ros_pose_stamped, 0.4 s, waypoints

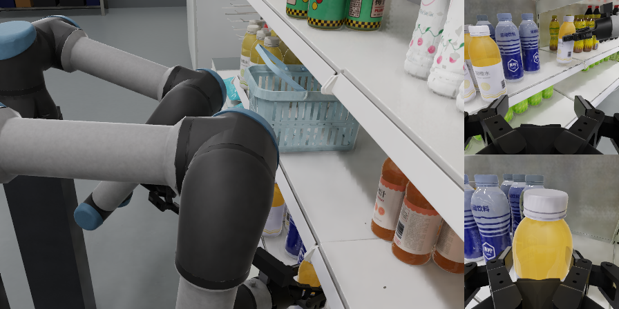R 623 -154 -178, 83 50 -26, 52 -86 0, 64. L 402 180 -194, 72 -64 -26, -67 -74 -1, 85. Camera 358 -879 506, 12 88 -47, 99 -14 0
right_pose: {position: {x: 0.6226, y: -0.1541, z: -0.1777}, orientation: {x: -0.763, y: -0.214, z: -0.588, w: 0.164}}
right_gripper: {position: 0.0641}
left_pose: {position: {x: 0.4024, y: 0.1795, z: -0.1938}, orientation: {x: 0.740, y: -0.286, z: 0.570, w: 0.215}}
left_gripper: {position: 0.0849}

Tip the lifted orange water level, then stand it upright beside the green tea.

right_pose: {position: {x: 0.6261, y: -0.1751, z: -0.1846}, orientation: {x: -0.769, y: -0.199, z: -0.588, w: 0.155}}
right_gripper: {position: 0.0240}
left_pose: {position: {x: 0.4025, y: 0.1794, z: -0.1936}, orientation: {x: 0.740, y: -0.286, z: 0.570, w: 0.215}}
left_gripper: {position: 0.0850}
